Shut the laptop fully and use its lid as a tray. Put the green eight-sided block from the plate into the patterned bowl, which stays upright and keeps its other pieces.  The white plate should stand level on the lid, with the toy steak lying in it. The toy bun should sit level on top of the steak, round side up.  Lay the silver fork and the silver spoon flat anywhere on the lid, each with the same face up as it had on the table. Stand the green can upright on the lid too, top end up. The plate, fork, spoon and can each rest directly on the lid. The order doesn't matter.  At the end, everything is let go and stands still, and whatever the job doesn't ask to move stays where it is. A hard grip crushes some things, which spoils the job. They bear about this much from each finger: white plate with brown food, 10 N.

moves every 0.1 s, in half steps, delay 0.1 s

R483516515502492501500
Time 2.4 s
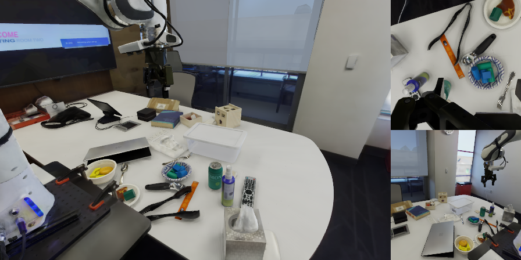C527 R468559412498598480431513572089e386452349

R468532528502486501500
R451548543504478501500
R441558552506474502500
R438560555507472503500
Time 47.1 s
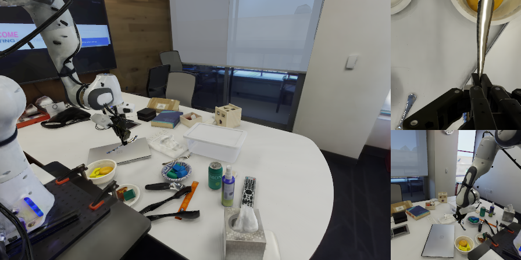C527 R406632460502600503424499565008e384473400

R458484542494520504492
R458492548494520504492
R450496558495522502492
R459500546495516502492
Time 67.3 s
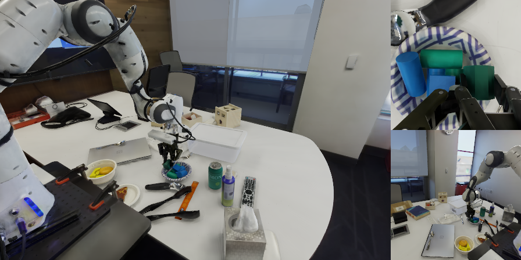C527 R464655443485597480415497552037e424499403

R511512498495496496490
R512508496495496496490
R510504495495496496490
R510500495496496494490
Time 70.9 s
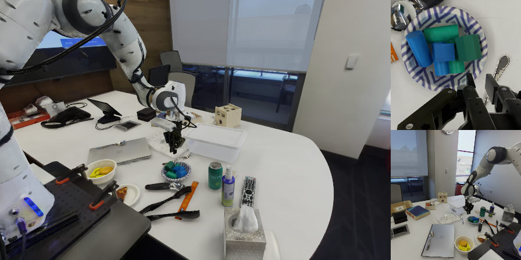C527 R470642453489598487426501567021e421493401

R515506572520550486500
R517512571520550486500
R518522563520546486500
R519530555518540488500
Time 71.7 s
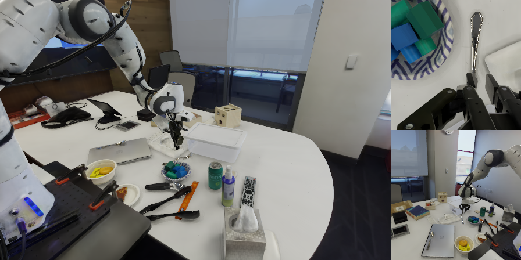C527 R473646468496600502454496589022e421498405

R513528522506506496500
R510520519506504496500
R509520516506504496500
R507520516506504496500
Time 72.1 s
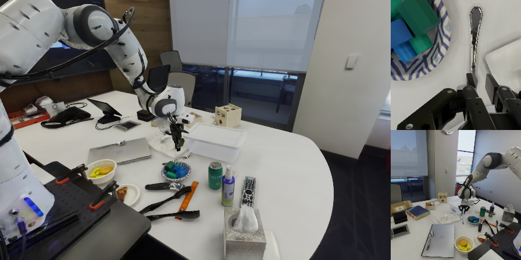C527 R474649469496600503455496589022e421502406

R505522515506504496500
R504518512505504498500
R504514512505504498500
R504510512505504498500
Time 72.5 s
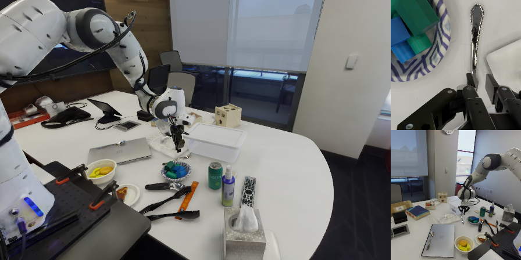C527 R474651470496600503455496589022e422504407

R504506512505504498500
R502504511505504498500
R502504511505504498500
R501504509503504497500
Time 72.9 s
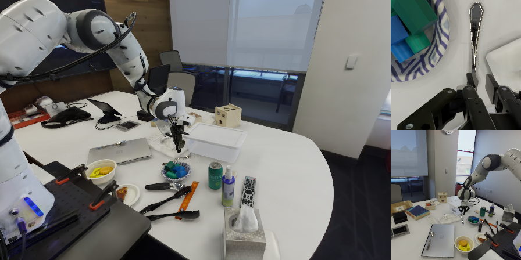C527 R475652470496600503456496589022e422504407

R500504506
R501502503
hold
R503500497
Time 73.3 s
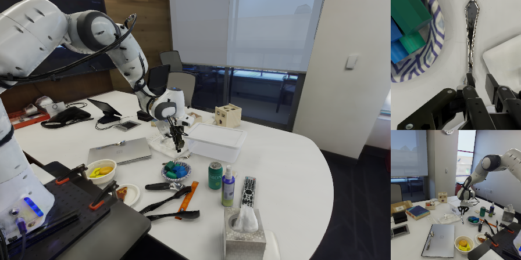C527 R474652472497600505456494590022e422505407

R503498497
R503500497
hold
hold
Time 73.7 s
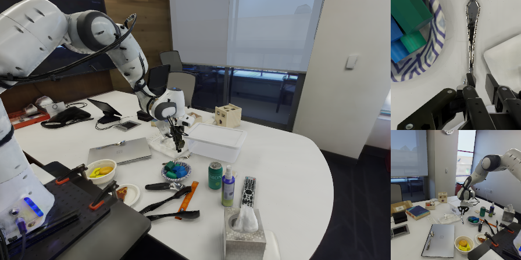C527 R475652471498600505457495590022e422505407

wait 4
R499520497
R499538497
R500538500
R501544503
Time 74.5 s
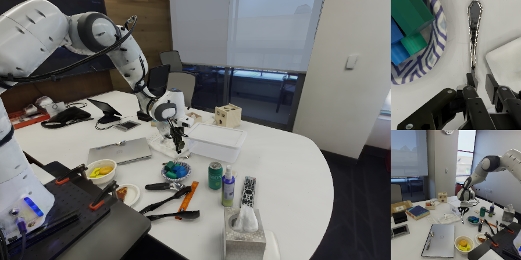C527 R475655471498600504457495590022e422506408

R502540505
R502538505
R502528507
R502522507
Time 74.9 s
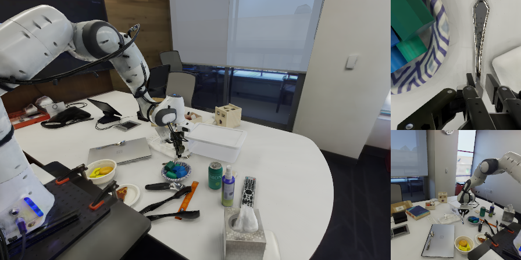C527 R475660470498600503457496590022e422511409

R501520509
R501518509
R500518506
R500518506
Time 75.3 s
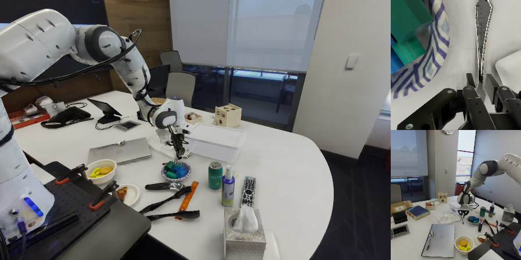C527 R475663470498600503456496590022e423514410

R500520506
R499514508
R499508508
R499504508
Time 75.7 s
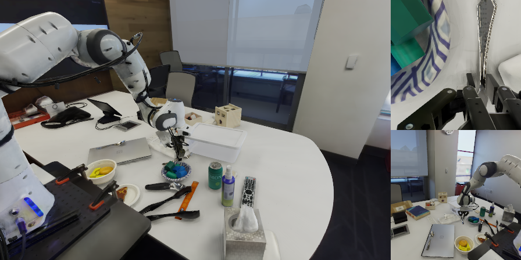C527 R475666470498600503456497590022e423516410

R499500508
R498500506
R498500506
R496500505
R497500503
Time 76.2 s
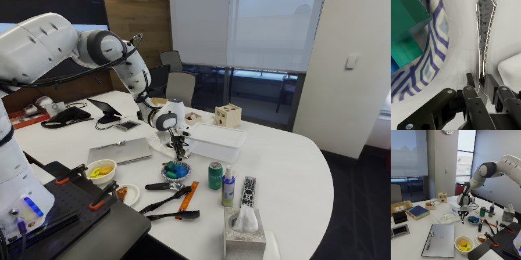C527 R475666470499600503456496590022e423516410

hold
hold
hold
hold
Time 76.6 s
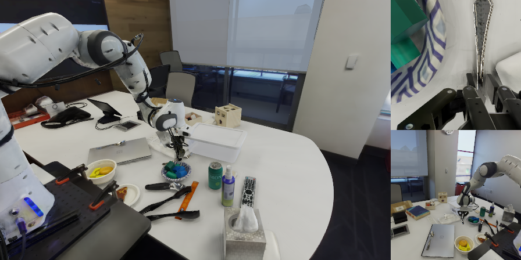C527 R475666471498600504457495590022e424516410

hold
hold
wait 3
R500500500500498500478
R500500500500498500478
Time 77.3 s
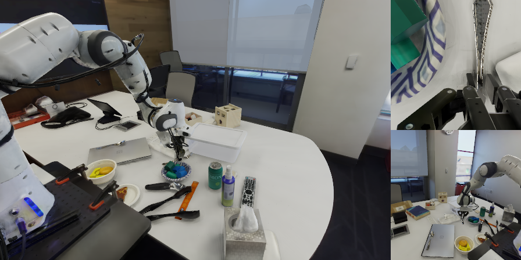C527 R475666471498600505457495590022e424516410

R500500500500498500481
R500500500500498500490
R500500500500498500490
R501500498500500500490
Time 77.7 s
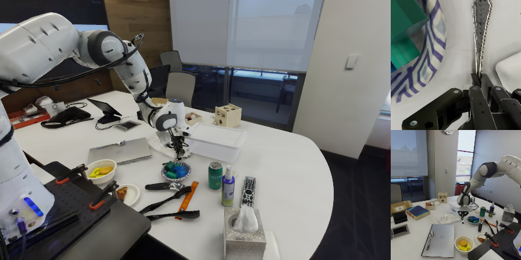C527 R475666471498600505457495590010e424516410

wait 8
R500474500
R500446500
R468418505
R437394508
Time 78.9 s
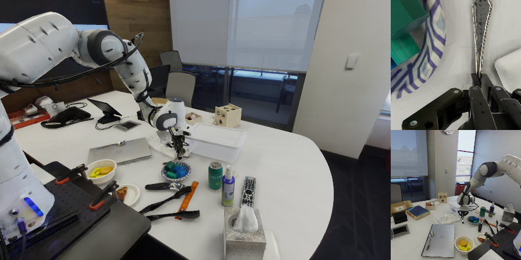C527 R475664472498600505457494590010e423514410

R405408506
R386430505
R380456500496504500490
R410474493496506499490
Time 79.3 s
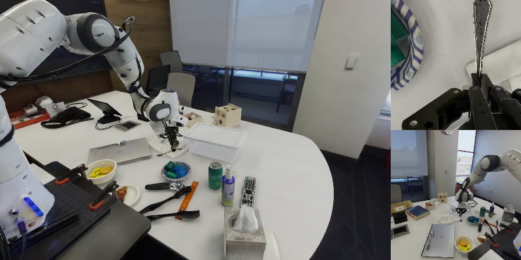C527 R465654476497600506455493589010e418505410

R417482492496506499490
R419482494498508499490
R413482498498508499490
R428480498498508499490
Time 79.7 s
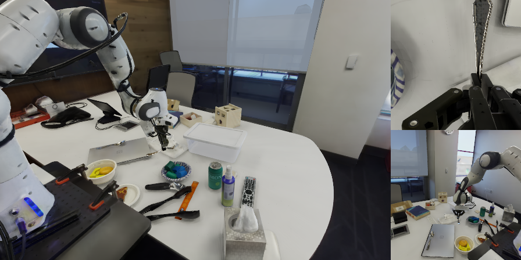C527 R452654477498600505455494589010e412501412

R422480502498506499490
R419480503498508499490
R411480504498508499490
R426480501498506499490
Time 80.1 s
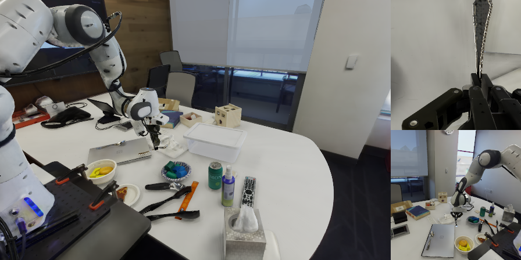C527 R440654480498600505456494590010e406500413

R425480501498506499490
R422482502498508499490
R415482503498508499490
R431482501498508499490
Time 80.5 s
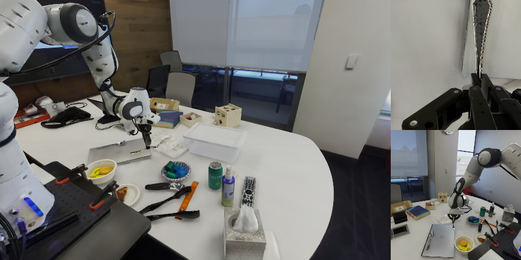C527 R428653482497600505457494590010e400499415

R428482502499508497490
R426482503499508497490
R417482504499508497490
R434482500499506497490
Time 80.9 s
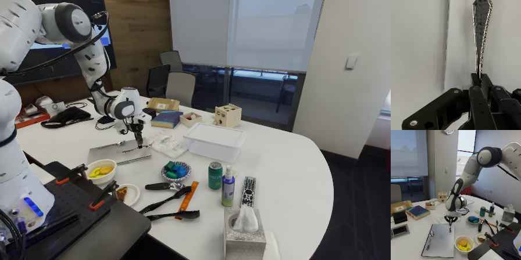C527 R416653484497600505458494590010e394498416

R433482502499506497490
R431482501499506497490
R423482504499508497490
R440482500499508497490
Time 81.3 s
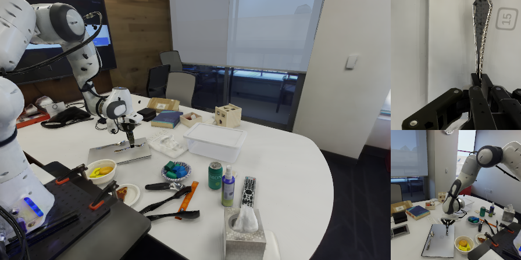C527 R404653487497600506458494590010e388498417

R435482503497508497490
R432482504497508497490
R422482506497508497490
R438484504499506497490
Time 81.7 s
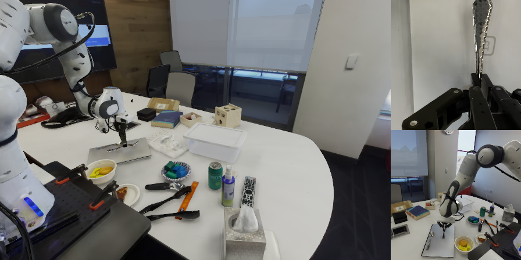C527 R392653489497600506459494591010e381498418

R435484507499506497490
R432486510499508497490
R424486513499508497490
R442486512499508497491
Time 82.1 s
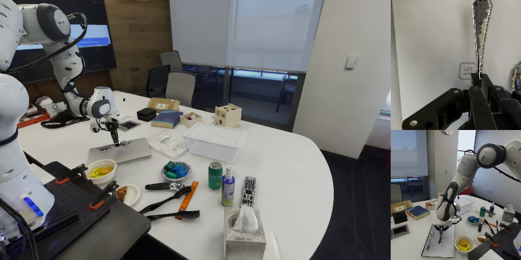C527 R381653490497600506459493591010e374497418

R443496514497506497491
R450502513497506497490
R452510513497506497490
R464510510496506499491
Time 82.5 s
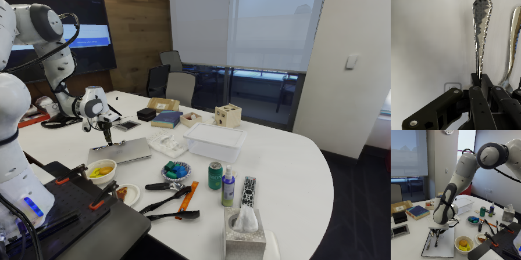C527 R372652491497600507460493591010e369498418

R477520508496506499491
R488526508496506499491
R495530509496506499491
R495530509496506499490
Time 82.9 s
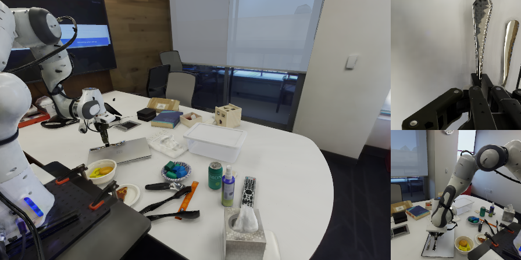C527 R366655492497600506460493591010e366500418

R492526510496506499491
R490518509496506499491
R491516507498506499491
R493516506
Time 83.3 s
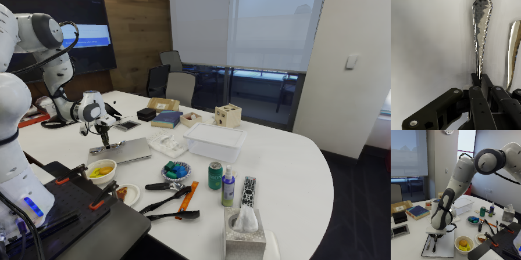C527 R366658492497600506461494592010e365503420

R495518507
R495514507
R495510507
R495506509
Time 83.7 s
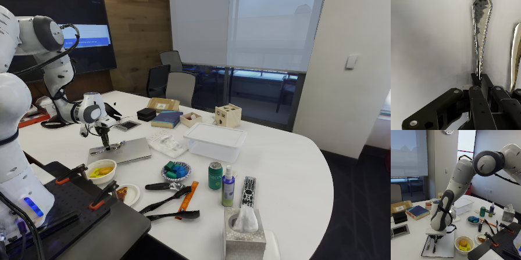C527 R366661492498600505461494592010e365505420

R495502509
R495500509
R495500507
R496500505
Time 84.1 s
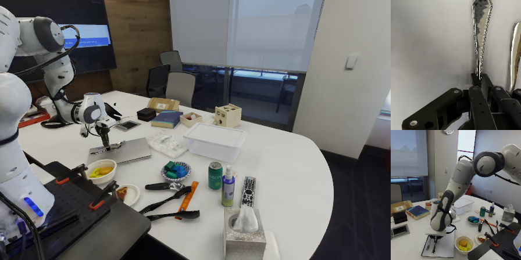C527 R366661493497600506462494592010e365506420

hold
hold
R504500500
R505500498
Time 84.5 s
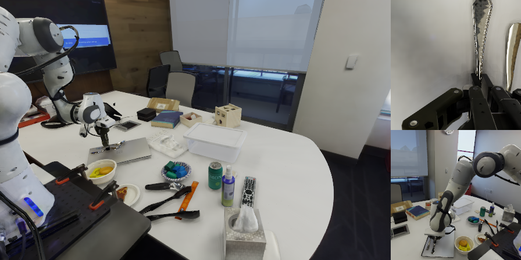C527 R365661493498600506463494593010e364506421

R503500497
hold
hold
hold
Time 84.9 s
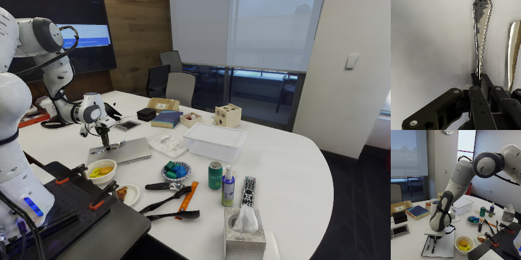C527 R365661493498600505463494593010e364506421

hold
hold
R499500497498498499517
R499500497498498499517
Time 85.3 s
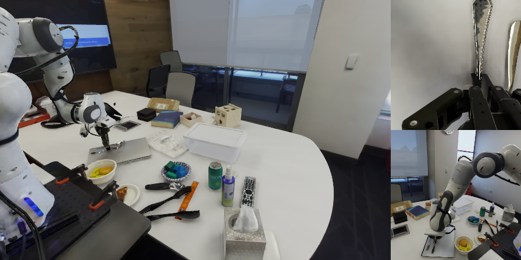C527 R365661493498600505463494593010e364506421

R499500497500500500516
R500498500500500500507
hold
hold
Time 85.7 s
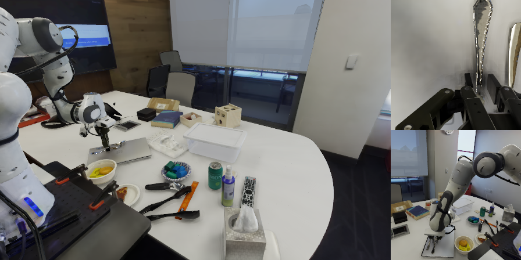C527 R365661493498600505463495593026e363506420

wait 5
R502472501
R502444501
R514420475498494499500
R524404445496488500500
R536418413490472503500
R544438393488460504500
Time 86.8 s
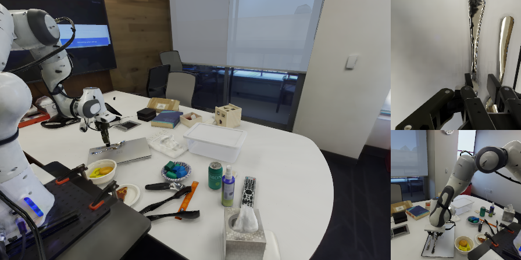C527 R367653493498600505461495592026e365500418

R539460406488464504500
R537476405489464506540
R532484405488462508540
R531486405488462508540
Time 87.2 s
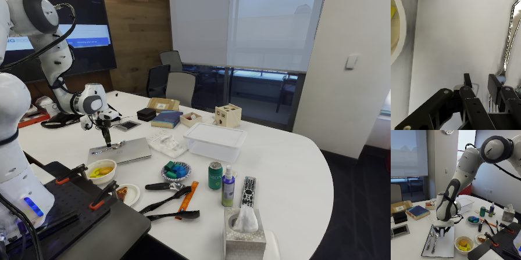C527 R374648481497600498447500585033e370491414

R536486402490460509540
R536484400491458507531
R535482404491460507521
R535482404491460507511
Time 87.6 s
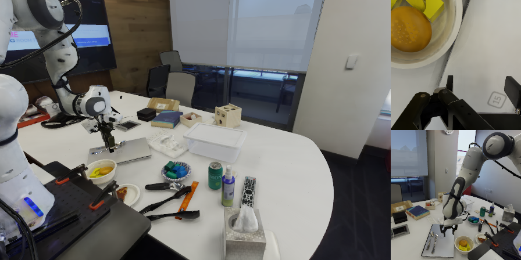C527 R381649468495600491433503574073e377487412

R535482404490458509500
R532482407490460509500
R534482406490458509500
R534482406491458507500
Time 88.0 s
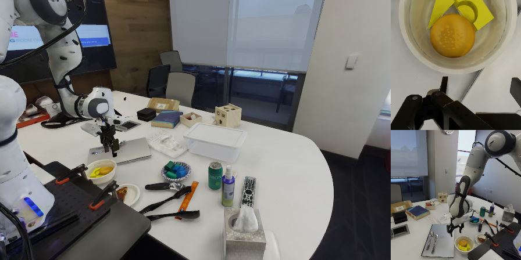C527 R388648455494599485421505561079e383484410

R533482410493460508500
R534482408493460508500
R536482407492458510500
R537484409493460508500
